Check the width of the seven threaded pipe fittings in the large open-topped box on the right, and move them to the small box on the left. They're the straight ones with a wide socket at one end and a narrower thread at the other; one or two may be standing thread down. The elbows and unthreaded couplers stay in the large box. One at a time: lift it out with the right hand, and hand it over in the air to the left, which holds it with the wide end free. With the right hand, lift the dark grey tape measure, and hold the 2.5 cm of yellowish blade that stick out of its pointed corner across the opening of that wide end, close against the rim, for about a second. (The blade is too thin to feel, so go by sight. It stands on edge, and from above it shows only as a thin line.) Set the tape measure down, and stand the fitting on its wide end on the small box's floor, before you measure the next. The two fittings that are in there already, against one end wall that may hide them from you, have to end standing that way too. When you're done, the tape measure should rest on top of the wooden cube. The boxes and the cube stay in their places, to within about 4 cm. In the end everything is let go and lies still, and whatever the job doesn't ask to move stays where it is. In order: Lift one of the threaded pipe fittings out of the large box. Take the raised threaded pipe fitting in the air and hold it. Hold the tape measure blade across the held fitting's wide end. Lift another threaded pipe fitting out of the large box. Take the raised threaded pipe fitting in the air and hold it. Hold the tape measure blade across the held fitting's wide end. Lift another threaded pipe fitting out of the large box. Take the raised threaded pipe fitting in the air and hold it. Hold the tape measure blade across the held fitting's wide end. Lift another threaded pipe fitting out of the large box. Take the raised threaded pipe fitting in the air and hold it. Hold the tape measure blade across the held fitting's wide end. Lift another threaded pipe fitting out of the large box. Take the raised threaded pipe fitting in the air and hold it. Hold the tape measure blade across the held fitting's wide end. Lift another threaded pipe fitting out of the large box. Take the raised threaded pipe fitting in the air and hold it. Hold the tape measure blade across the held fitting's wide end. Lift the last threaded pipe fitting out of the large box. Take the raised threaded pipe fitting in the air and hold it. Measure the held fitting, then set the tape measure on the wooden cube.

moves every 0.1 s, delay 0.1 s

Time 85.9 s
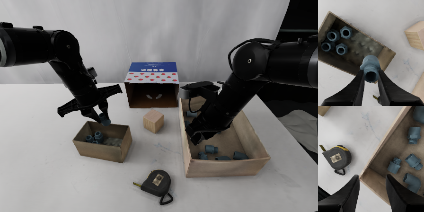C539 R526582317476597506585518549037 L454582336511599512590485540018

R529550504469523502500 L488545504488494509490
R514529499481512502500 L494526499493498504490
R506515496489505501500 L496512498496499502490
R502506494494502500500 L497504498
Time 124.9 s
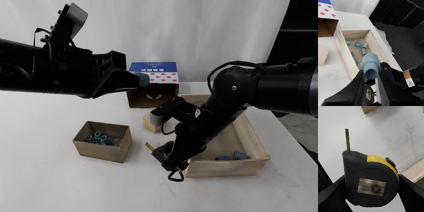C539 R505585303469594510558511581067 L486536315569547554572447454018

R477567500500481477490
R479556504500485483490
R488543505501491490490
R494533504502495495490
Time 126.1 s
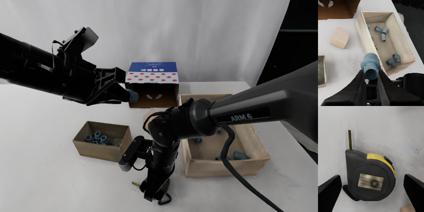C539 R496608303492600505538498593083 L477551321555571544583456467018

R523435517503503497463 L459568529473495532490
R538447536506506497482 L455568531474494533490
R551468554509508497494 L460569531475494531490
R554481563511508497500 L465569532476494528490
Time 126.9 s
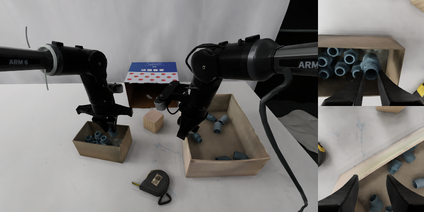C539 R520584331495597523552483584039 L458595338502600499599498487018

R552503570513507500500 L497501504
R554506569513507500500 L497499503
R550517565512506501500 L497499502
R545528561511506501500 L497499502
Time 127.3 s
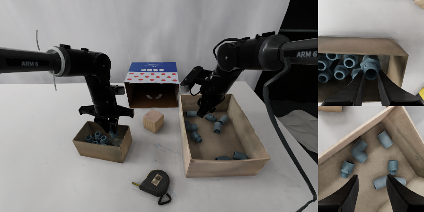C539 R538585354497593538559471575039 L458596338501600497599499487018

R529536542507504501500 L497500502
R515539524504502501500 L498500501
R504526510
R501516502
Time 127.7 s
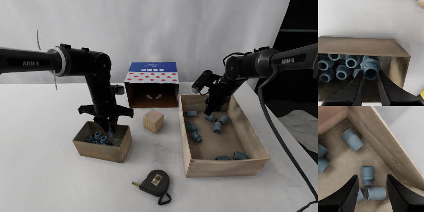C539 R547595368497589546563466570039 L458596339499600497599500487018

R502508499
R502506498
R502506497
R502505498
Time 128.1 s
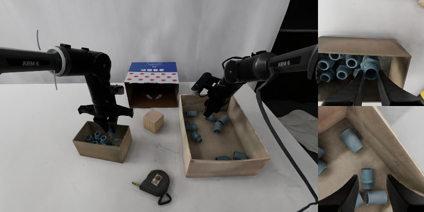C539 R546597368497589546563466570039 L458596339499600497599500488018

R502504498
R501502499
hold
hold
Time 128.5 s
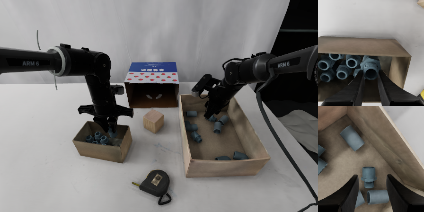C539 R547598368497589545563466570039 L458596339499600497599500488018

hold
R499508504 L500514501
R498517508 L499527502500499499490
R497527511 L499534501
R497531513 L500535501
R496526512 L501523501
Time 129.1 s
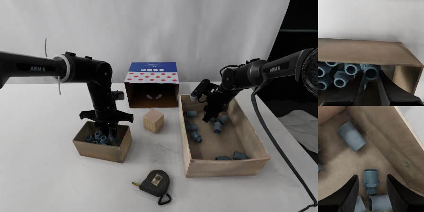C539 R547605369497590544563467571039 L457603339499600496599501489018

R496519510 L501512500
R496508508 L501505500
R496500506 L501503500
R496498504 L501503499
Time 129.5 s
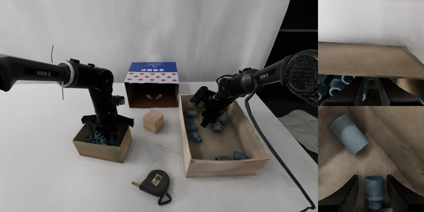C539 R547612371498590544563467570039 L456607339499600496599501489018

R496498504 L502503499
R496498504 L501503499
R496498503 L501501499
R496498503501500500461 L501501499500500500514
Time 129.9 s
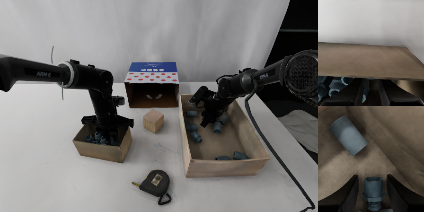C539 R547612371497589545563467570039 L456608339499600497599501489018

R497498502501500500461 L501500500500500500508
R499498502501500500477 L501500500500500500505
R500498501501500500478
R501498501501500500478
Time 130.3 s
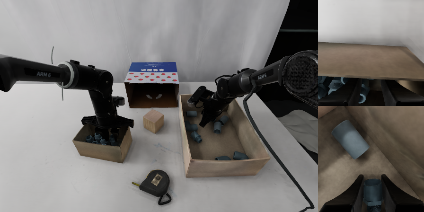C539 R546612372497589545563467570024 L456608339499600497599501489026

hold
hold
R501488497 L500492499
R501477494 L500485498
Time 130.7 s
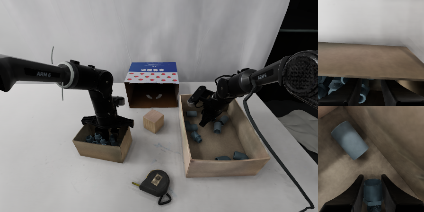C539 R546612372497589546563466570024 L456608339499600497599501489026

R495456484496509507490 L500469496501501499500
R489442474492517514490 L501453496502503498500
R477443466486530524490 L515446493508511494508
R466451463482539532490 L529447490513519489509
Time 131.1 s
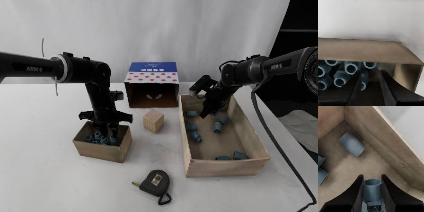C539 R544598368495590543573474563024 L457600338501600498599499487028

R460464460477545535490 L541456488518527487505
R458472459474547536490 L548465486521530486500
R457478459472548534490 L551470488524531487500
R458481459470548532490 L552470490526530488500
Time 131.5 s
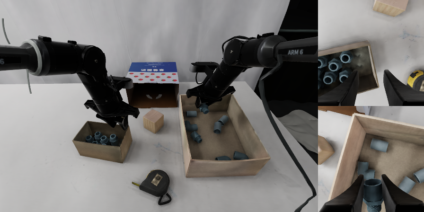C539 R531585357479593529597515519024 L470586335516598515591491459034

R458486460467547530490 L552469491529529489500
R458490460465546528490 L551468491530528490500
R458495460463545525490 L549469491531526492500
R459500459461544523490 L546470492532524494500
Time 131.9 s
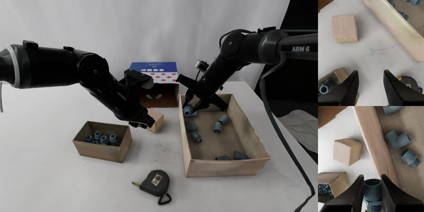C539 R518580347461591514580541456024 L488578331536587533572497430034

R466503463465536519490 L536474495527518496500
R474504469470528514490 L527478497521513497500
R485502478481516508490 L514484499512507497500
R492501485490507504490 L506489500507503498500
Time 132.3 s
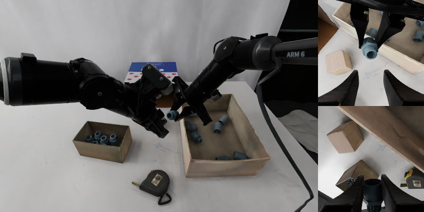C539 R507581339448585504546532417024 L499572329547575547556516419034

R497501489495501502490 L502491500504501498500
R498500491497499501490 L501492500503501499500
R498500491497499501490 L501492500
R499500491497499501490 L501492500
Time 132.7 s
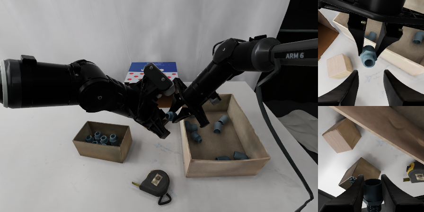C539 R506581338447585503542529414024 L500572329548574548555518418034

R499500492497499501490 L501494500
R499500494 L501496500
R499500497 L500498500
hold
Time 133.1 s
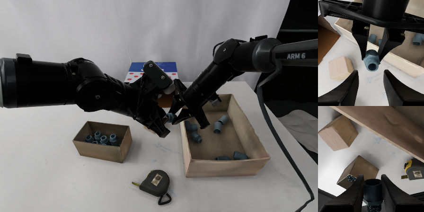C539 R506581336446584501542527413024 L500570329549572549554519418034

hold
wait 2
L504504502502500496500
L508508505506501492500
L514513510506501492500
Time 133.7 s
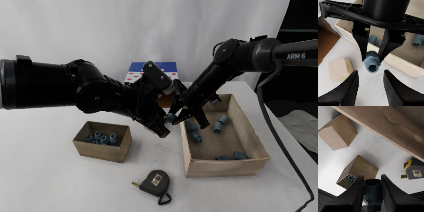C539 R506581336446584500542527413024 L501570330550570550555519418034

L519517513504501494500
L514515510
L507511506
L503506503
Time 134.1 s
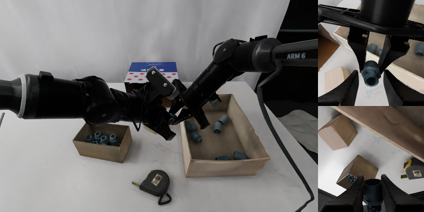C539 R506581336446584500542527413024 L505574332555564553555519419034

L502504502
L501505502
L501505502
L501503502500500501466
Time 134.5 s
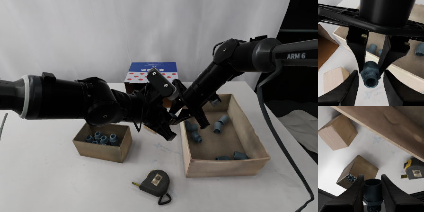C539 R506581336446584500542527413023 L505574333556564553555519419034

L501501502500500500466
L500499502500500500481
L501499501500500500483
L501499501500500500483
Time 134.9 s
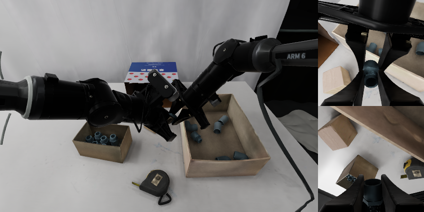C539 R506581336446584500542527413023 L505575333555565553555519419018

L501499501500500500483
R500500500500500500522
R500500500500500500522
R500500500500500500517
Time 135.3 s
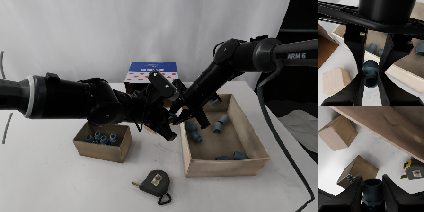C539 R506581336446584500542527413034 L506575333555564553555520419018

hold
L499501499
L499501499
L499501499
L492494493
L485486486
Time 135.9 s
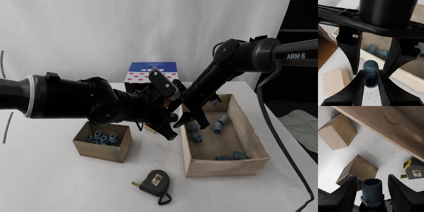C539 R506581336446584500542527414044 L506575333555564553555519419018

L472469475498498498490
L464456467497496495490
R498501496503494498500 L463445465489488482490
R496502491506488496500 L466441466481481471490
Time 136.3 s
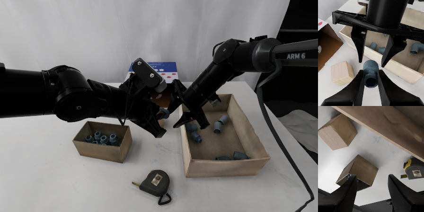C539 R506581336446584500542527414044 L498563326556563554559515420018

R492505482513474492540 L472441472474477463490
R490508474519463489540 L475443477470475460490
R489511469522454487537 L480455483473480466490
R490513469524449486519 L485463487478484472490
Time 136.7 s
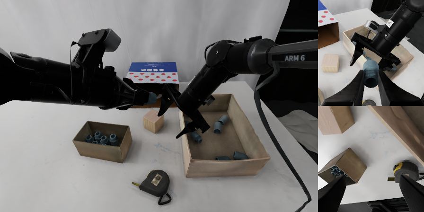C539 R503582329453588496567533433083 L489544317566553554574470440018

R491514471524446486507 L491477492488491483490
R492515473524445487500 L495488496494495491490
R493516475523445488500 L497494499498498497490
R494516477522444488500 L498496500
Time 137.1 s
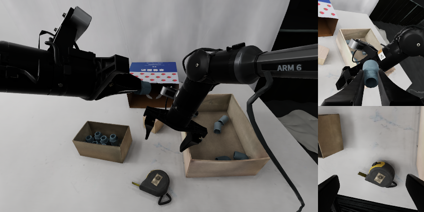C539 R499587316469595493595531492096 L487537315569548554572448454018

R494516479520444488500 L498496499
R494516480519443488500 L498496500
R495517481517443489500 L498496500
R495519482516443489500 L499497500
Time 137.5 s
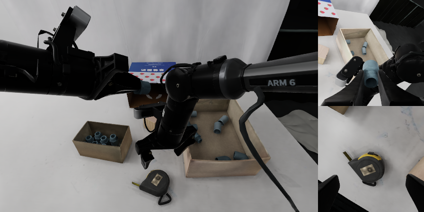C539 R498592307484599496582515556096 L486537315569548554572447454018

R496517486513453490500
R497515491510463492500
R498510497506479495500
R499507501504489498500
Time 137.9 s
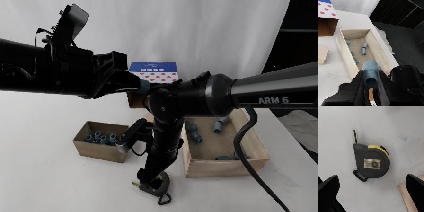C539 R498596302494600502546501589096 L486536315569548554572447455018

R499505503503495499500
R499504504502497500500
R498504504502497500500
R498504503
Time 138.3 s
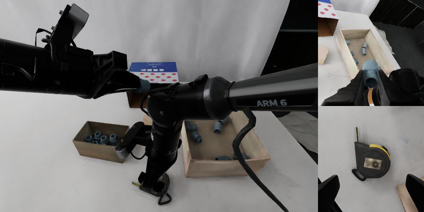C539 R498596301494600503541499591096 L486536315569548554572447455018

R499503503
R500502501
hold
hold
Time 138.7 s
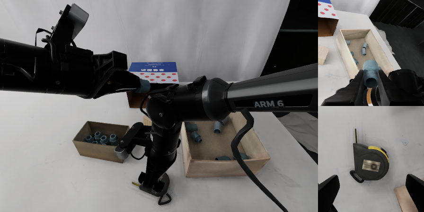C539 R497597302494600504539498592096 L486536315569548554572447455018

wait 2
R498509501
R496519502500501500500
R495531503
R494538503
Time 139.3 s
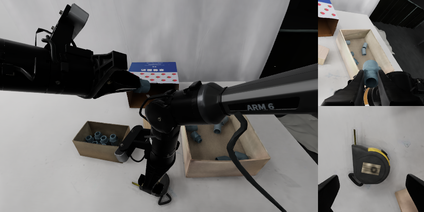C539 R497601303495600504539498592096 L486536315569548554572447454018

R495534502
R496526501
R497514501
R498505500
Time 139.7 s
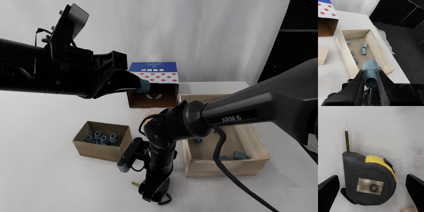C539 R496612303495600505539497592096 L486536315569548554572447454018

hold
hold
hold
hold
R499499500499502500460
